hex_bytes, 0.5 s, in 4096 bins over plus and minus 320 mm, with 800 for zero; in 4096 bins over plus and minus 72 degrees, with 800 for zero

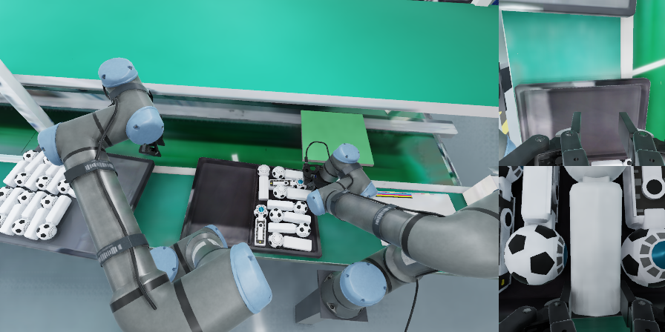R 271 978 530, -22 98 2, 6 0 100, 43. L -276 661 521, 1 99 10, 12 -10 99, 37. Camera 1039, 2 82 57, 100 -2 0

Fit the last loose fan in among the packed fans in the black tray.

7F57FE82F800800800F6880080080080080080095D
